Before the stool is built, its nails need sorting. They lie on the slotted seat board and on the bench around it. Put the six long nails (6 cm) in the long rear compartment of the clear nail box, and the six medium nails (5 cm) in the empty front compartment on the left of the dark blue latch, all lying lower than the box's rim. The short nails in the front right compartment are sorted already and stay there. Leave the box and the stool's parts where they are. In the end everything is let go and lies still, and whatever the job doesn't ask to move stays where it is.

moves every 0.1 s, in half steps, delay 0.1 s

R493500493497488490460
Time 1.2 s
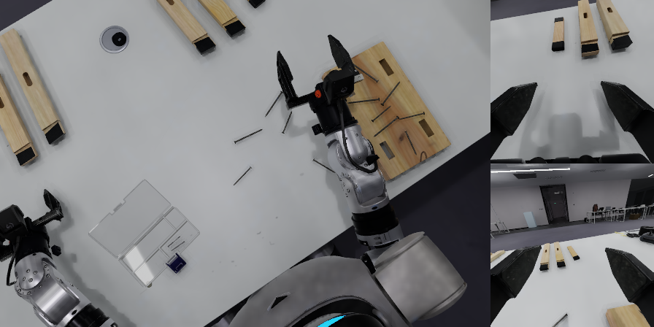C580 R523655325464492593592513537085e556666239 L399688267452553570586510550086e457656206

R488498486494476481460
R482498480492466474473
R485498479490466473492
R488498479490466473500
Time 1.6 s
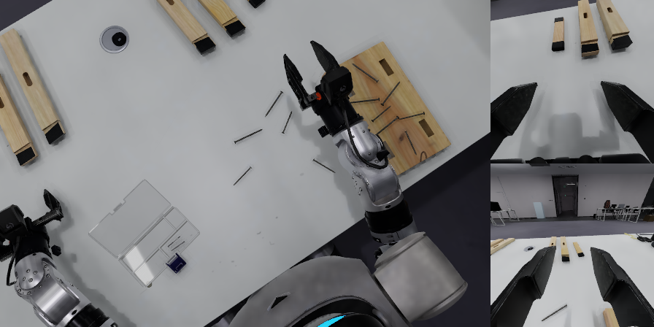C580 R520655322449500586586503550045e561665241 L399688267452553570586510550086e457656206

R488498479490468473500
R490500480490468473500
R491502481490468473500
R493502483492468474500
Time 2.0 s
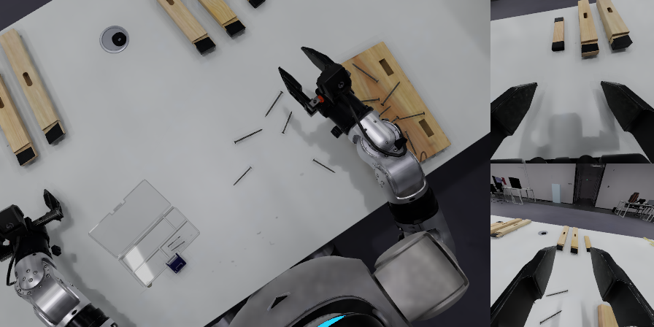C580 R517655318433515573573492568044e569660247 L399688267452553570586510550086e457656206

R493500483492470474500
R493502483492470474500
R492502484492470474500
R493506485492470474500
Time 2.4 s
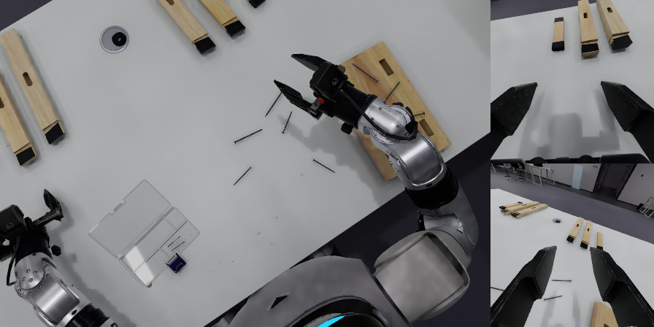C580 R514655314423530556554485583044e575654255 L399688267452553570586510550086e457656206

R497508488490470473500
R496514485488470472500
R495514486490470473500
R495516486490470473500
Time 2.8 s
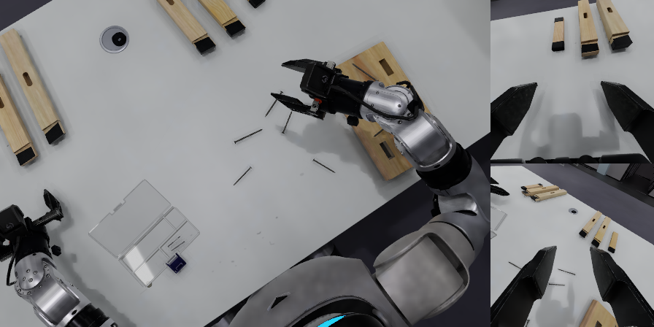C580 R512657310419546537532482593044e577647262 L399688267452553570586510550086e457656206

R495516486492470474500
R494518488493470473500
R494520488493472473500
R494524491494472471500
